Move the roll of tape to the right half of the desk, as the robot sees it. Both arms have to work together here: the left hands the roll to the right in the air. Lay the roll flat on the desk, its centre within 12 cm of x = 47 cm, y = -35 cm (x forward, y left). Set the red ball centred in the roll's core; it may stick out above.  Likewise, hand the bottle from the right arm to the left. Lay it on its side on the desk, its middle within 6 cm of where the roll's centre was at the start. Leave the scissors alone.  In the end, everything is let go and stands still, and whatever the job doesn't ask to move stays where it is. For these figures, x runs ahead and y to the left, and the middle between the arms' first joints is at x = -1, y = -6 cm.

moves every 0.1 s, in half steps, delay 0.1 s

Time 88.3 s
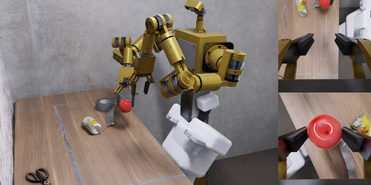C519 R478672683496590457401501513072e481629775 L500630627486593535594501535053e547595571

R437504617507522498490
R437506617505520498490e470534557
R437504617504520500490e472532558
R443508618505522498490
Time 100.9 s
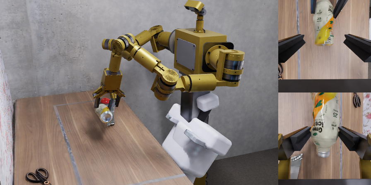C519 R448668660477584451414459469065e481613769 L457656641479592533593509535090e533601593

L491538512
L488546515
L491544514
L495536513
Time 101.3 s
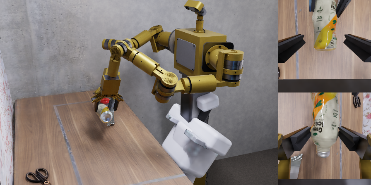C519 R448668660477584451414459469065e481613769 L455663643479592533593509535090e533604595

L496528509
L495522507
L497514503
L499510504
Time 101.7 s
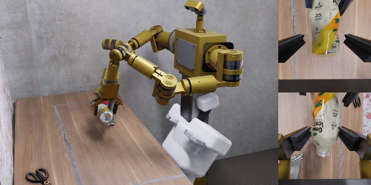C519 R448668660477584451414459469065e481613769 L454668645479592533593509534090e533607596

L499504502
hold
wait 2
L500500500500500500493
L500500500500500500493
